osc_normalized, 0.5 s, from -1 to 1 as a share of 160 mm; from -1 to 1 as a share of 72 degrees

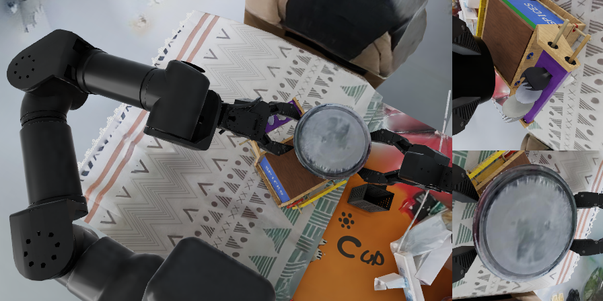R 465 -176 248, 9 59 -80, 95 20 25, 63. L 426 -8 253, 35 -63 -69, 94 23 26, 60. Camera 164 18 1035, 19 11 -98, 49 -87 0

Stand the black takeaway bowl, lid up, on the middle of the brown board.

[-0.195, 0.096, -0.052, 0.003, 0.000, 0.024, -0.15, -0.231, 0.097, -0.055, 0.001, -0.001, 0.025, -0.11]
